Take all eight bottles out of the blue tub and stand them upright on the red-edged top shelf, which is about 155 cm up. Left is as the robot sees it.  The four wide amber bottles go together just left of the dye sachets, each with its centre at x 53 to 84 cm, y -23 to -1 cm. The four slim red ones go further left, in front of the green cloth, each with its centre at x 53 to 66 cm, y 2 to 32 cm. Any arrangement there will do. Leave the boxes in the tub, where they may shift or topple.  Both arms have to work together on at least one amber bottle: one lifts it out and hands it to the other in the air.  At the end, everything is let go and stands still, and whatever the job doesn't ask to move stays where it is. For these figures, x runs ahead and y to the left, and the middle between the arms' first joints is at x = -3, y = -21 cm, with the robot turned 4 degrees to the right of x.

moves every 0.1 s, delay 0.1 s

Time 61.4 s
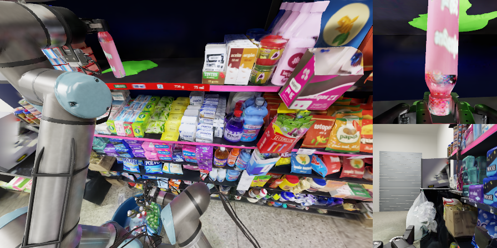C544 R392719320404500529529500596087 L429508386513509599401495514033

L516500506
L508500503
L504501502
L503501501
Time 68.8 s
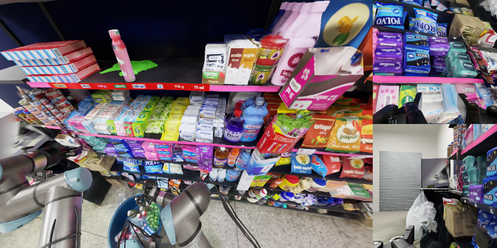C544 R392719320404500529529500596087 L348624332480567572402485487056

L482597417492490489500
L488576434494492491500
L493576433495492490500
L498570439496492490500
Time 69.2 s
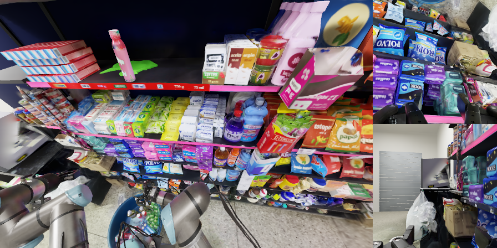C544 R392719320404500529529500596087 L344645314481572566402492480056

L501563445497493491500
L502550456498494493500
L503534470499496495500
L502520482500498497500
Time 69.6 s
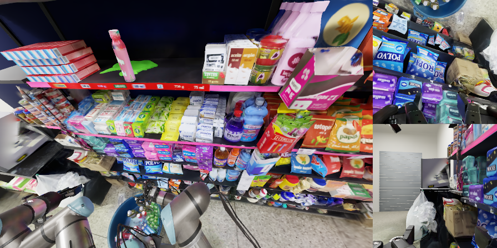C544 R392719320404500529529500596087 L344659302483575563403499475056

L501510490
L501505495
L501502497
L501501499
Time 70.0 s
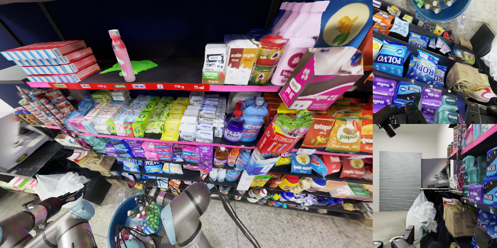C544 R392719320404500529529500596087 L344661300483576563403500474056

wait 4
L498501501
L495503504499500500500
L489506510498501500500
L482511516497502501500
L474515524495503501500
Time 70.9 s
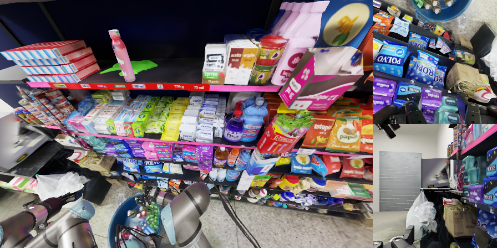C544 R392719320404500529529500596087 L343662301484576563403500475056

L467522532494504501500
L460529539493504501500
L454538546492505501500
L449548552491506501500
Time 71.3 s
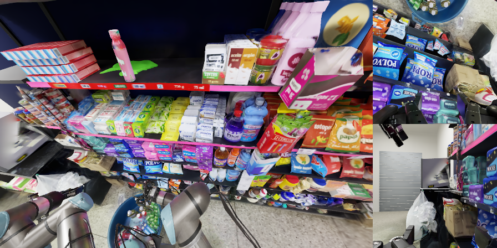C544 R392719320404500529529500596087 L334668309485579559403498478056

L446560557490507501500
L443572561490508501500
L442586564489509501500
L443600566488509502500
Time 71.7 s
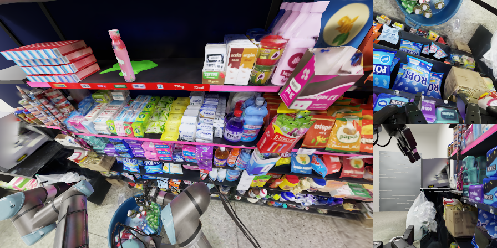C544 R392719320404500529529500596087 L323680320487583554402496483056

L457581550491507501500
L459592550490508501500
L462604549490508501500
L463625551488510501500
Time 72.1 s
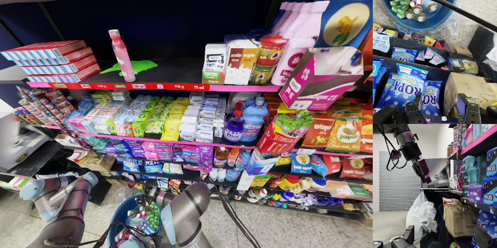C544 R392719320404500529529500596087 L310705335490588547401494491056

L472603540490508501500
L475618538490509501500
L480632534489510501500
L486607526491508501500
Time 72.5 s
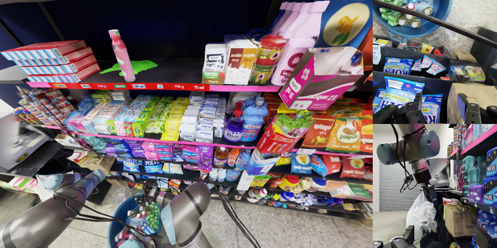C544 R392719320404500529529500596087 L303733346493592540400493499056

L490625523490509501500
L496640517489510501500
L498614512491508501500
L504632507490509501500
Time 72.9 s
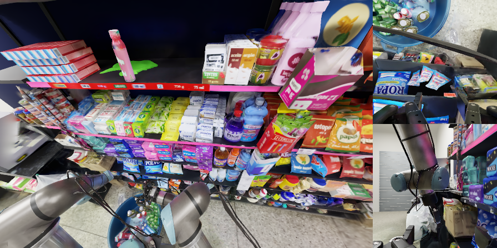C544 R392719320404500529529500596087 L300763351495595532401492507056

L511644499490510501500
L511617497492508501500
L517631489491509501500
L524640480490510500500
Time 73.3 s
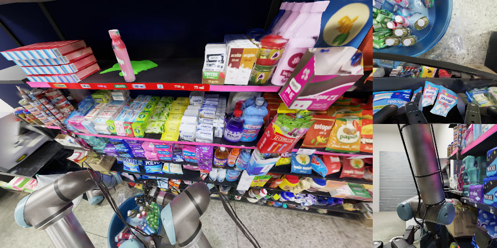C544 R392719320404500529529500596087 L303793351496597525401492515056

L521613482492508500500
L528624473491509500500
L534629464490510500500
L529603469492508500500
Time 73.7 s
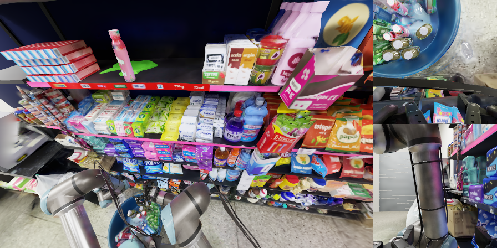C544 R392719320404500529529500596087 L308823346498598518403494523056

L535609460492508500500
L539611452492509500500
L532587461493507500500
L536591454493508500500
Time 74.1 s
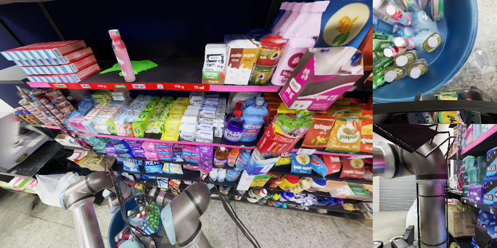C544 R392719320404500529529500596087 L317850336499599512405496530056

L539590449493508500500
L543591442493508500500
L544588439493508500500
L542579441493507500500
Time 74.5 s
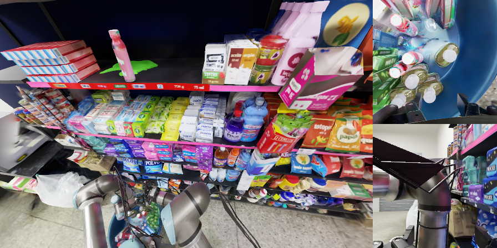C544 R392719320404500529529500596087 L325868326500600507407497535056

L537566447494506500500
L530552456495505500500
L522537467496504500500
L514524479498503500500
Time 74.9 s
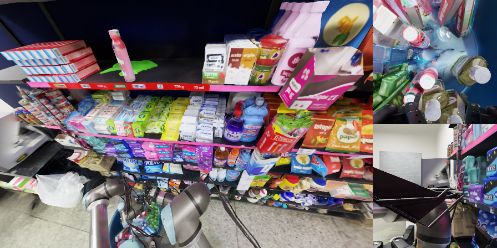C544 R392719320404500529529500596087 L334886312500600501409500541056

L508514488
L504508494
L502504497
L501502499
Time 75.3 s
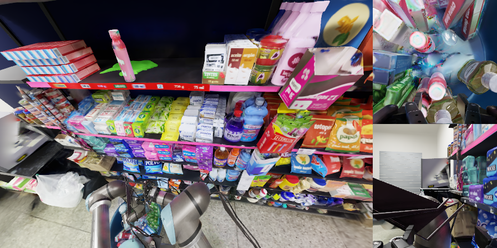C544 R392719320404500529529500596087 L336889309500600500409500542056

hold
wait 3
L500506500
L500512500
L500518500
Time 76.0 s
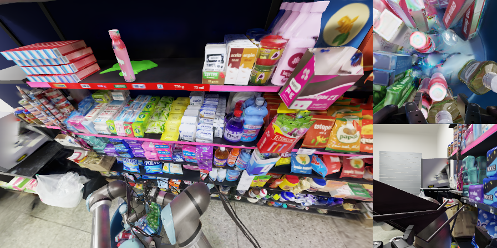C544 R392719320404500529529500596087 L336890309500600500409500542056

L500521500
L500520500
L501521500
L501521501
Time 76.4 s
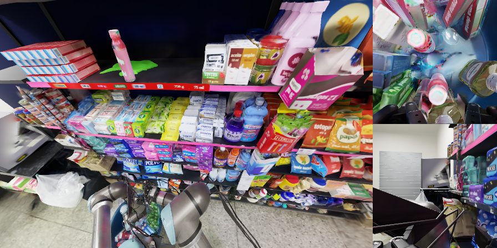C544 R392719320404500529529500596087 L336895309500600500409500542056

L501523501
L501524501
L500521500
L500516500499499500460
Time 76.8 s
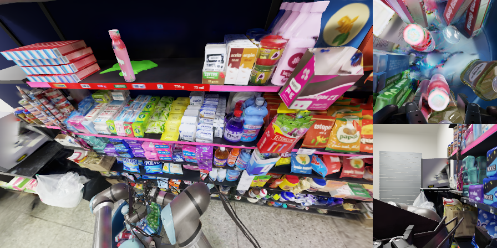C544 R392719320404500529529500596087 L336900309500600500409500543056

L500511500499499500460
L500506500500500500460
L500503500
L501502499500500500460
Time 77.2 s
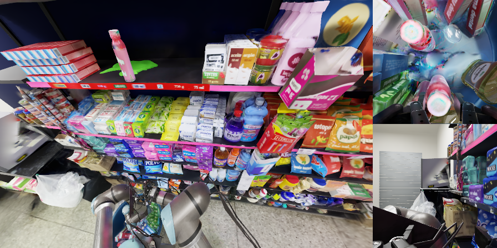C544 R392719320404500529529500596087 L336903309500600500409500542040

L501498499500500500466
L501491498500500500466
L500485500500500500466
L499480501
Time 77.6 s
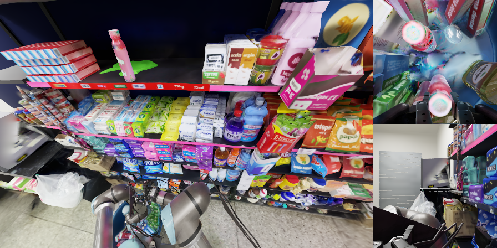C544 R392719320404500529529500596087 L337902309500600500409500542034

L499477501
L499475501
L499474501
L499474501
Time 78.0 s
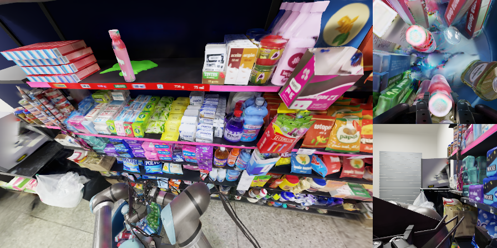C544 R392719320404500529529500596087 L337897309500600500409500542034

L499474501
L499479501
L499478501
L499478501
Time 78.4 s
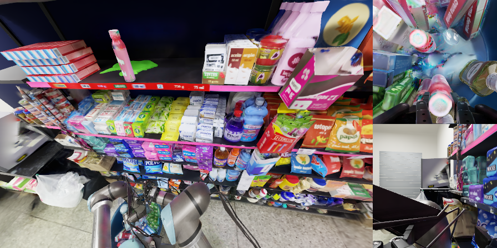C544 R392719320404500529529500596087 L337891309500600500409500542034

L499476501
L499475501
L499474501
L500474501
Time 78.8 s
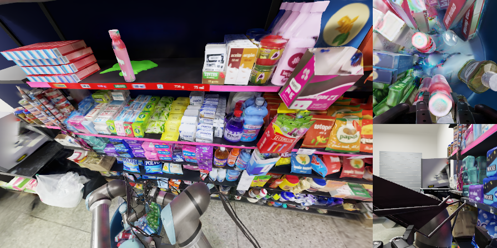C544 R392719320404500529529500596087 L337886309500600500409500542034

L500474501
L500474501
L499479501
L499479501
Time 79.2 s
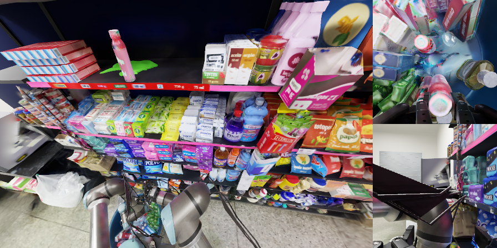C544 R392719320404500529529500596087 L337880309500600500409500542034

L499478501
L499476500
L499475500
L499474500
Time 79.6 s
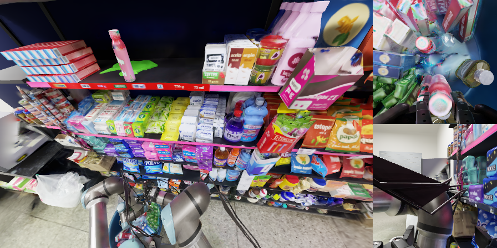C544 R392719320404500529529500596087 L337876309500600500409500542034

L499474500
L499474500
L499474500
L499478501
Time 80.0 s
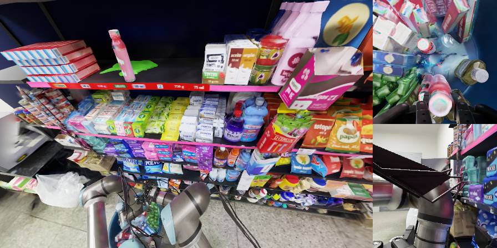C544 R392719320404500529529500596087 L337869309500600500409500542034

L499478501
L499478501
L499477500
L500475500
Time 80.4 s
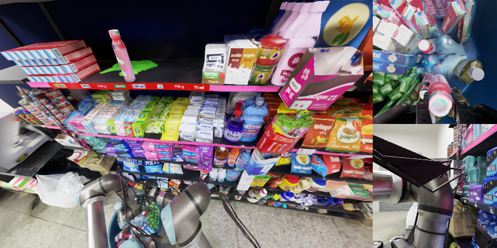C544 R392719320404500529529500596087 L337864309500600500409500542034

L500474500
L500474500
L500474500
L500474500
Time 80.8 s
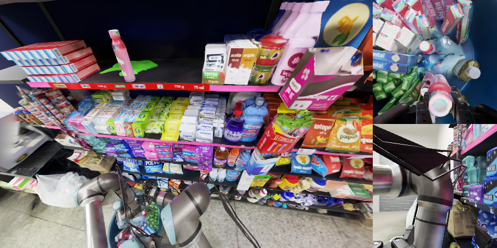C544 R392719320404500529529500596087 L337858309500600500409500542034

L500479500
L500485500
L500490500
L500494500
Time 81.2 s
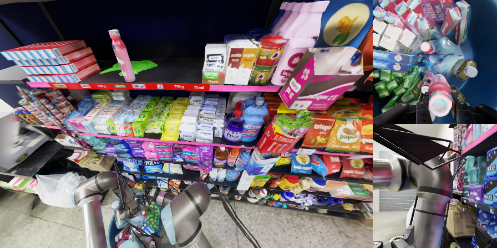C544 R392719320404500529529500596087 L337854309500600500409500542034

L500497500
L499498500
hold
hold
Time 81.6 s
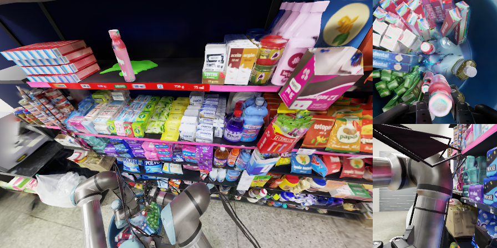C544 R392719320404500529529500596087 L337853309500600500409500542033

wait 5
L499498503
L497492510500499500490
L493481520500498500490
L488466535500496500490
L484449548500495500490
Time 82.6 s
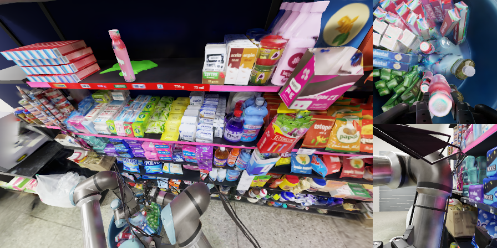C544 R392719320404500529529500596087 L335850312500600500409500541033

L481432560500493500490
L480414569500492500490
L482396574500491500490
L487415558500493500490
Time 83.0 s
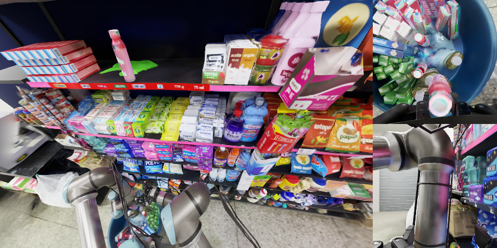C544 R392719320404500529529500596087 L331834326500600500407500536033

L491402558500492500490
L495389557500491500490
L498409545500493500490
L502391545500491500490
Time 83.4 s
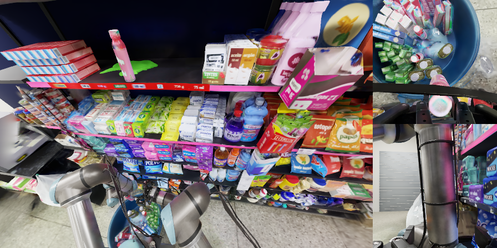C544 R392719320404500529529500596087 L328810340500600500404500529033

L508375542500490500490
L508398532500492500490
L514380528501491500490
L520368521501490500490
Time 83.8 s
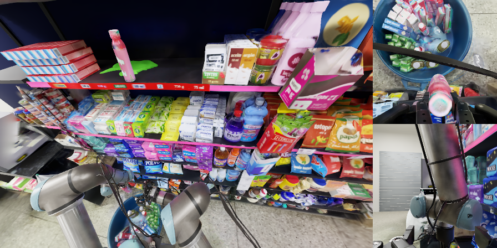C544 R392719320404500529529500596087 L329784349500600499403500522033

L518393514501492500490
L524380507500491500490
L530373497500491500490
L525398495500493500490
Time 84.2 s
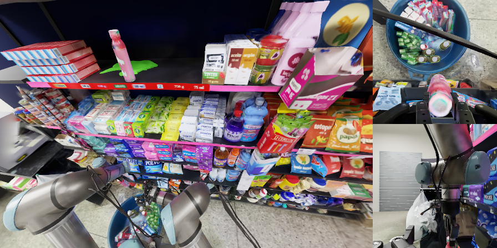C544 R392719320404500529529500596087 L334755353500600500401500515033

L531389486500492500490
L535387477500491500490
L540381468500490500490
L532407472500492500490
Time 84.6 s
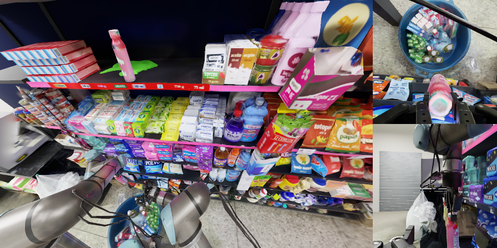C544 R392719320404500529529500596087 L341728349500600500400500508033

L533411466500492500490
L533418462500493500490
L533422459500493500490
L531429458500494500490
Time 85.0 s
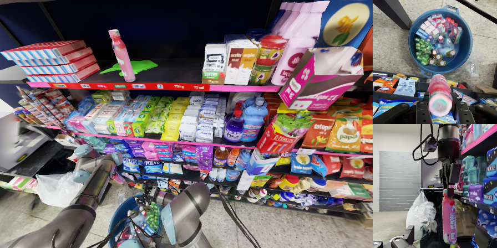C544 R392719320404500529529500596087 L349706341500600500400500501033

L526441463500495500490
L520457471500496500490
L513473481
L508484489
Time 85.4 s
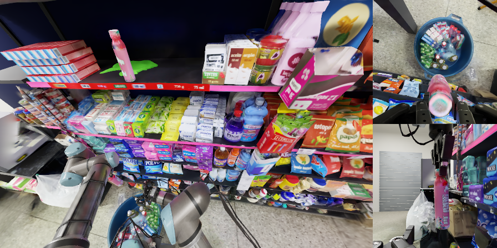C544 R392719320404500529529500596087 L355693332500600500400500497033

L505492494
L503496498
L502498499
hold
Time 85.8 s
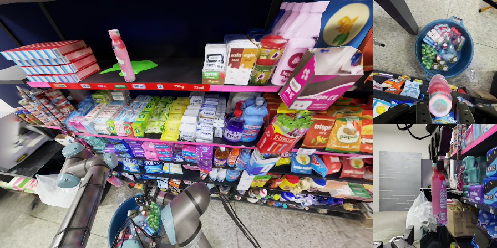C544 R392719320404500529529500596087 L356691331500600500400500496033

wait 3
R496501502
R483503508
R465505517
R444507524
R427507529
